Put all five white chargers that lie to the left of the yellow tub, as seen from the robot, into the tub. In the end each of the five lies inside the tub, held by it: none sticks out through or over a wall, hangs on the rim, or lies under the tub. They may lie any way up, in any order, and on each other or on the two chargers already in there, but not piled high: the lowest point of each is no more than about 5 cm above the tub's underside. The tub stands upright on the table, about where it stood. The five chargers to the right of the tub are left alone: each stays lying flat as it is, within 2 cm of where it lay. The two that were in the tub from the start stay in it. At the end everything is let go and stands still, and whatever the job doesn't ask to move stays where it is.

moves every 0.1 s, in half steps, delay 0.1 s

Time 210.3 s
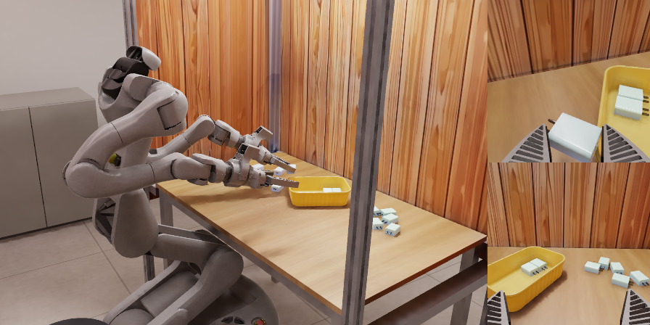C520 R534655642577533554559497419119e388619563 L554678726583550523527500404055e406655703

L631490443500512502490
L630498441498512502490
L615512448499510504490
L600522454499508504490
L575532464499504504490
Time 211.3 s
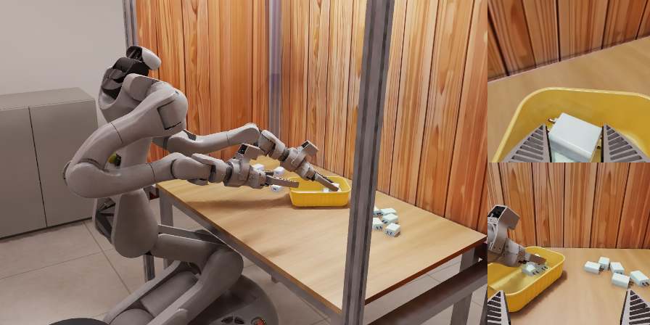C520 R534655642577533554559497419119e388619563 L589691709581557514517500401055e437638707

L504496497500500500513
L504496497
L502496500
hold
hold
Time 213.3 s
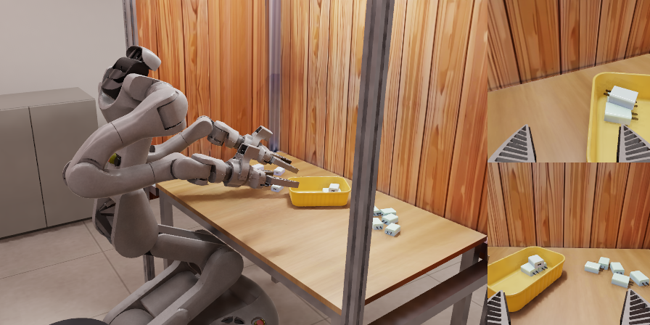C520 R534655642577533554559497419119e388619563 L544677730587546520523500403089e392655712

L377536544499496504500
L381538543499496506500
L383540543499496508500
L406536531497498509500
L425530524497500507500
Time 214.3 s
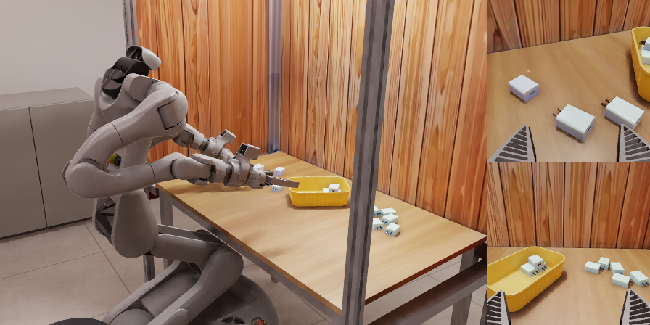C520 R534655642577533554559497419119e388619563 L511687743583551522526499403089e364652711

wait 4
L521510507501500504500
L544518509501500506500
L551528516501500508500
L549534519499500508500
L541534518
L533530515
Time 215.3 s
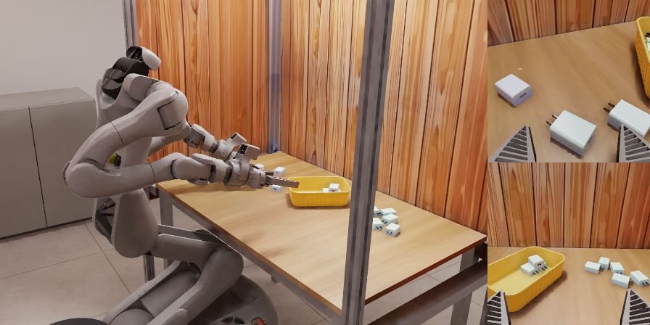C520 R534655642577533554559497419119e388619563 L522695745580556521525500403089e373653715

L524524510
L517520507
L511512504502498500460
L504506501502500500460
L502504500500500502460
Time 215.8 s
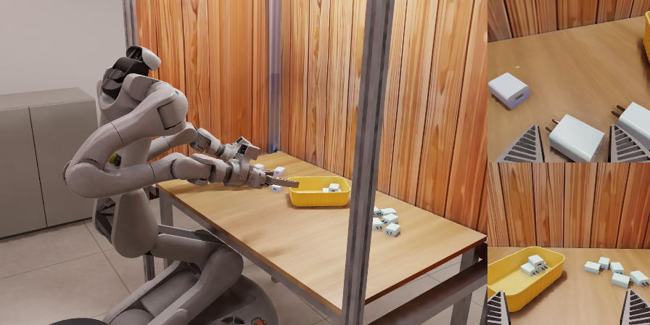C520 R534655642577533554559497419119e388619563 L526697746580555522526500403055e377653716

L498506500500500502467
L500506500500500502468
L500506500500500502468
L498506500
L498506500
L498506500
L498504500
L498504500
L498504500
L498504500
L498504500
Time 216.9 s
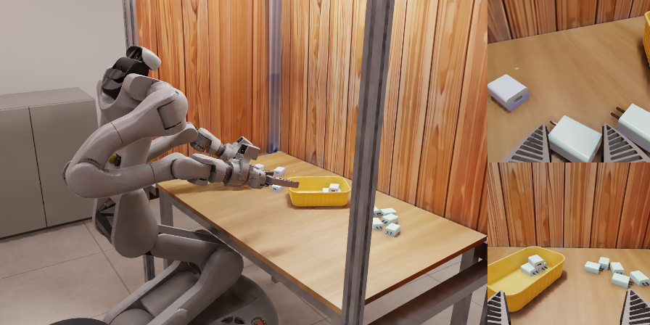C520 R534655642577533554559497419119e388619563 L526697746580556521525501403055e378653717

L508470489500500498490
L519438477501500494490
L550406448502512490490
L571400426500524488490
L588410415500534488490
L592424415501538492490
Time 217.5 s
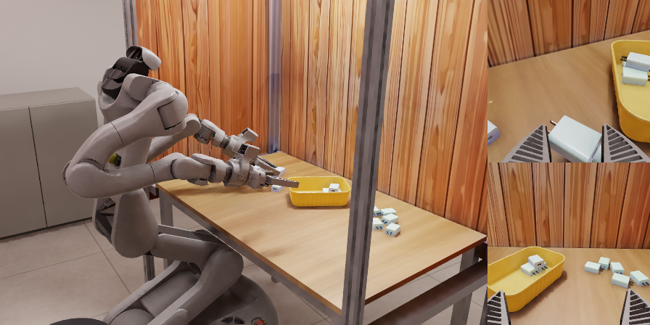C520 R534655642577533554559497419119e388619563 L538681731585551510511499401055e387651721

L598450412501540496490
L601466411502540498490
L600494415502538500490
L597512422502536502490
L581534439503530504490
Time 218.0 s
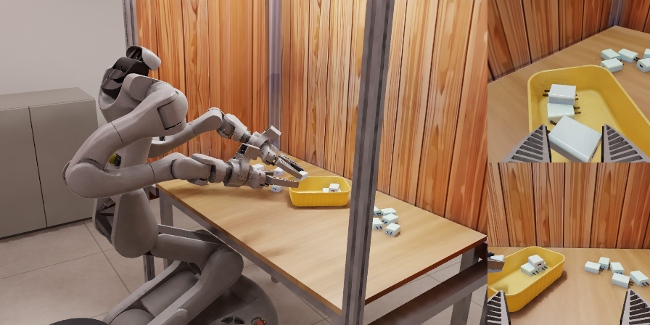C520 R534655642577533554559497419119e388619563 L561682705582553477474499404055e409641732

L570542453503522504490
L550548468503512504490
L535546476502506502490
L520538487502502502490
L511530490
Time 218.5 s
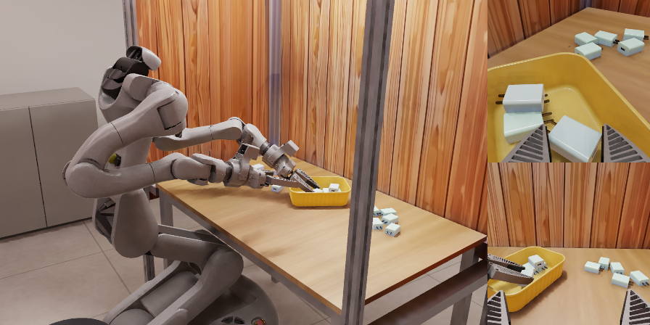C520 R534655642577533554559497419119e388619563 L570695698577557472466500406055e421636732

L507510495500500500514
L506500497500500500514
L504496499500500500513
L502496500
L502496500
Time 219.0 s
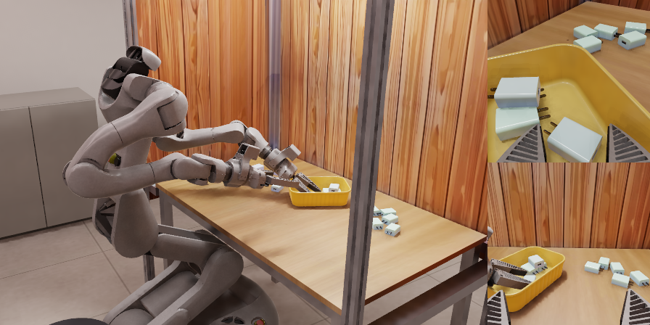C520 R534655642577533554559497419119e388619563 L570696698577557472466500406067e423635731

L504496499
L502496500
hold
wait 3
L489464506
L478432512
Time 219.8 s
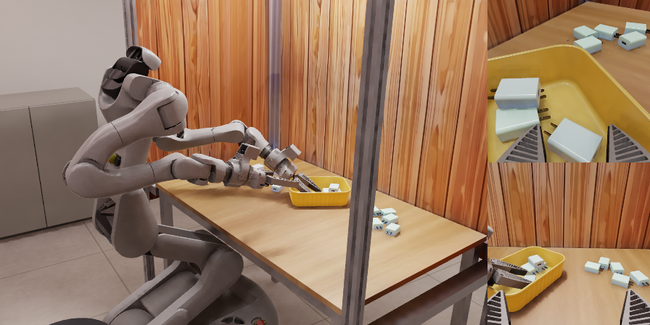C520 R534655642577533554559497419119e388619563 L570693698577557472466500406067e420636731

L446422529500490498522
L416430544500480498522
L390464550500470498512
L380488551498464498500
L375518544496460499500
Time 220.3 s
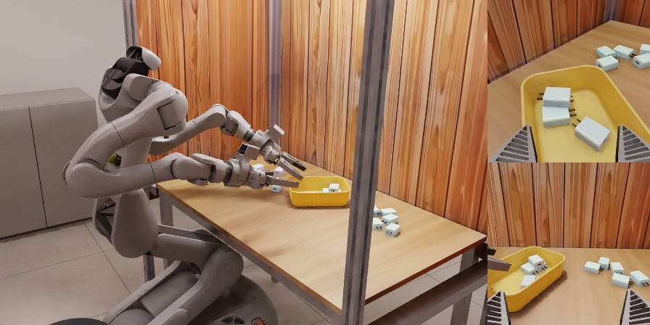C520 R534655642577533554559497419119e388619563 L551676712584554490487502401087e402644729

L377532542496460499500
L381546539496464499500
L385554542498468498500
L408550533498480498500
L427542524498490500500
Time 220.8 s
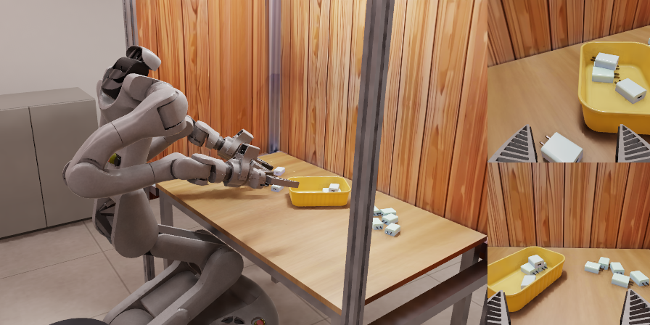C520 R534655642577533554559497419119e388619563 L524685725585551514516501401087e376654713

L457524513
L484512501
hold
hold
hold
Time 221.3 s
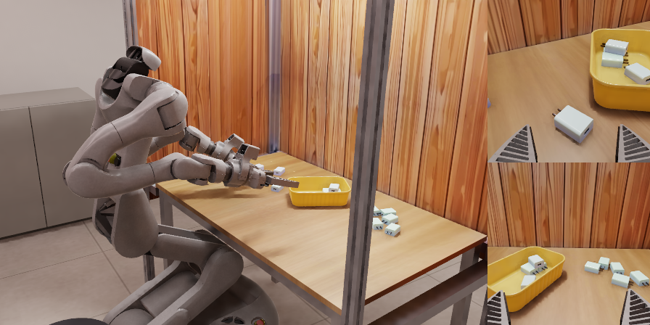C520 R534655642577533554559497419119e388619563 L520687726585551515517500402087e370654711

L521510507499500504500
L542522512497502507500
L554530512497502509500
L552534508497502509500
L544530507
L536528509
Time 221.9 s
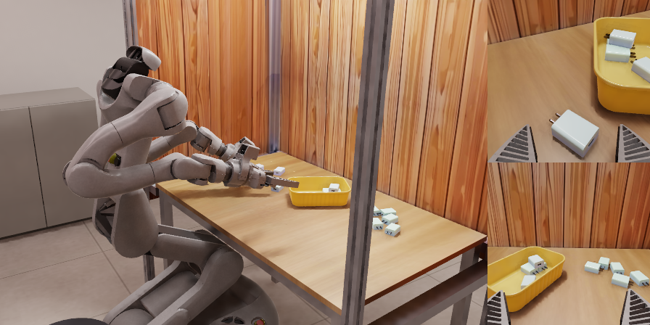C520 R534655642577533554559497419119e388619563 L531695728581557513516500401087e381655715

L527524504
L520520501
L512510500500500500460
L506504499500500500460
L502502498500500500460
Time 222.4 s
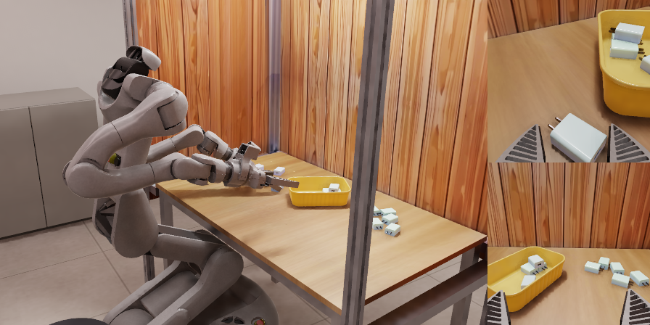C520 R534655642577533554559497419119e388619563 L534698729581557513516500401057e384655715

L502502498500500500466
L500502498500500500466
L500502498500500500466
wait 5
L500468500500500498490
L498438500501500494490
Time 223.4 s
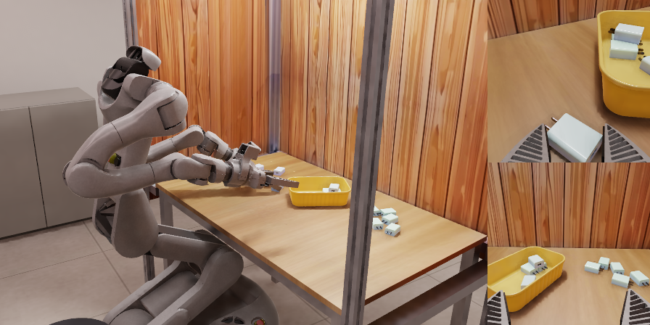C520 R534655642577533554559497419119e388619563 L534697728581557513516500401057e386655715

L517400493502500490490
L533388481500500490490
L568406459500500490490
L596434440500500490490
L607468437
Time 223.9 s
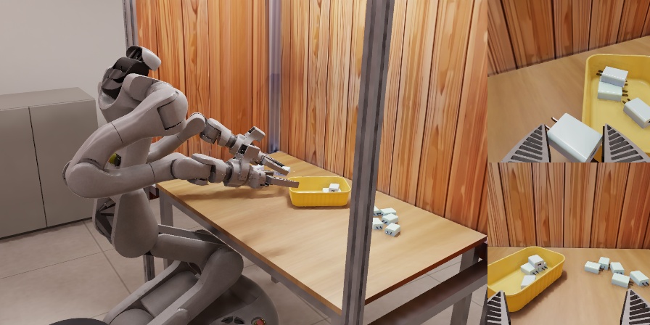C520 R534655642577533554559497419119e388619563 L545678721585550515517500401057e397654712

L612482440
L608500441500500502490
L602510443499500504490
L586522452499500504490
L573530460499500506490
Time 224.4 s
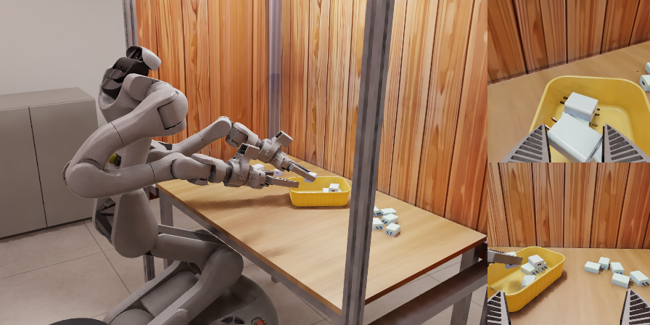C520 R534655642577533554559497419119e388619563 L570681707584553515517500401057e418651706

L549536474499500506490
L536536482499500504490
L519534493e518486511
L510528496500500502490e510490515
L503514508500500502514
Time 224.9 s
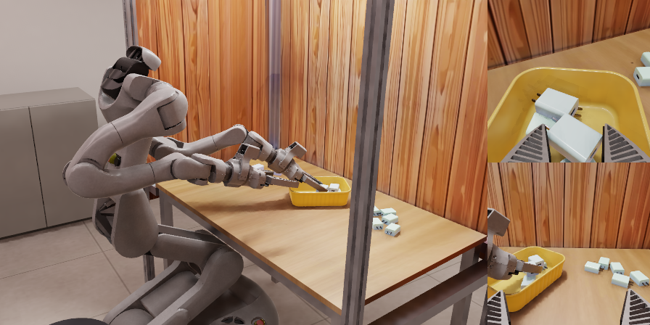C520 R534655642577533554559497419119e388619563 L577691702581556514517500401057e427647705

L503502504500500500514
L502496502500500500513
hold
hold
hold
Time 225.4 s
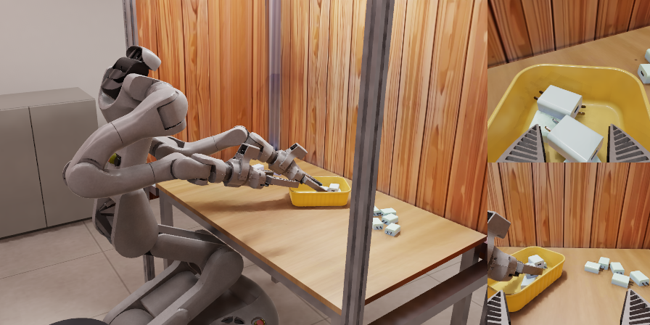C520 R534655642577533554559497419119e388619563 L577691703581557515517501401068e425647706

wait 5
L486472514500500498500
L470442529499500494500
L443438560501498492488
L421454579503494491488
L407474592503486491494
L403486590503482491500
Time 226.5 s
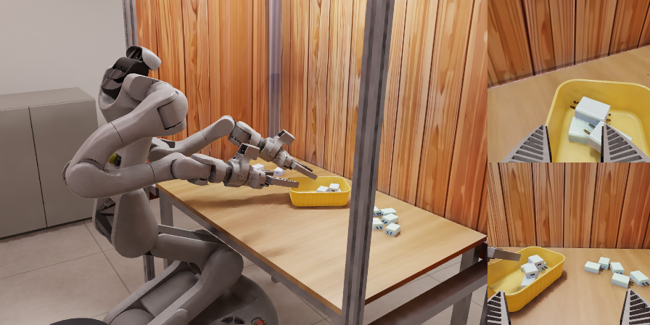C520 R534655642577533554559497419119e388619563 L564678718584550519522500402055e414651709

L401498588501478496500
L403502590501474496500
L404508588501472496500
L403514590502472498500
L403518590500472500500
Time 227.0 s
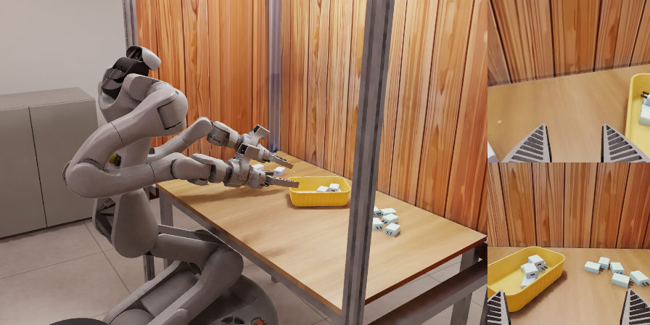C520 R534655642577533554559497419119e388619563 L540678742580547538543500410055e395657705

L405518590500470500500
L407522590500472500500
L406524588498474502500
L406526588497478505500
L412528583495482505500
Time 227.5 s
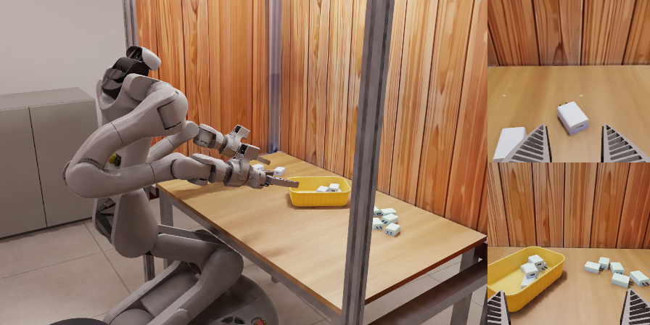C520 R534655642577533554559497419119e388619563 L517683766567549555563500423055e383659700

L429524566497490505500
L445518551497496505500
L470508525
L489502508
hold
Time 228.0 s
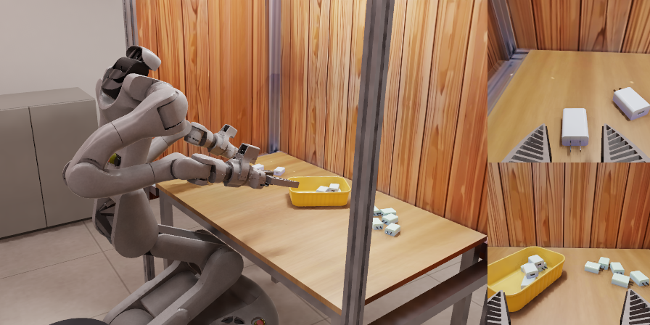C520 R534655642577533554559497419119e388619563 L506688776563552557567500426055e379659702

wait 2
L518506513
L535514527498500502500
L542524534497500505500
L543528532497500505500
L536528525
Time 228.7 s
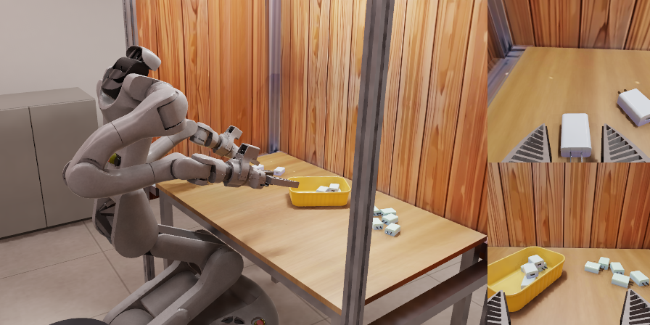C520 R534655642577533554559497419119e388619563 L513694782562556556567500426055e384658706

L530524522
L519520517
L514518514
L507508509500500502467
L503500504500500502467
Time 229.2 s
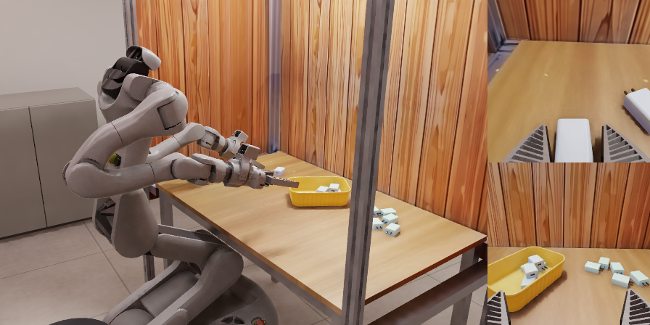C520 R534655642577533554559497419119e388619563 L517698785561556556567500426039e388657709

L500498502500500500483
L500498502502500500488
L500498502502500500488
L500500502500500500488
hold
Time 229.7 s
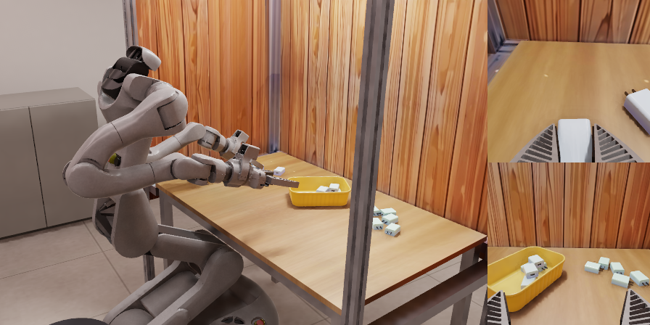C520 R534655642577533554559497419119e388619563 L517698785562556556567500426035e389657708

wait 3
L512472484503500495490
L521446466507500493490
L546438430509504491490
L558444406510508488490
L568454392508514489490
L566462394505518491490
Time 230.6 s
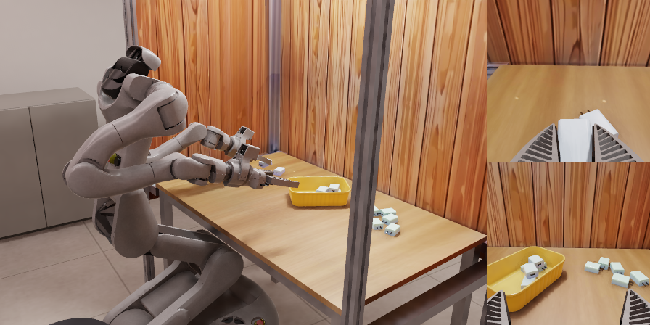C520 R534655642577533554559497419119e388619563 L529686768569547556563501422035e391658704

L566468394503520495490
L568468394503520495490
L570470394500522500490
L570474394499522504490
L574480391497524507490
